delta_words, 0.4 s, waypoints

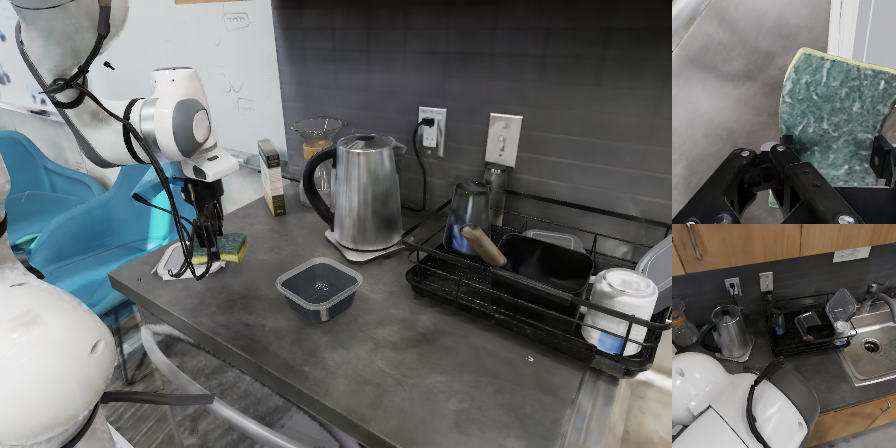R -262 438 761, 2 100 2, -7 -2 100, 55. Camera 506, -2 46 89, 100 5 0

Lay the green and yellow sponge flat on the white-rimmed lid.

R left 55 down 1 away 55 tipnear 1 ccw 6 tipleft 1 close 39
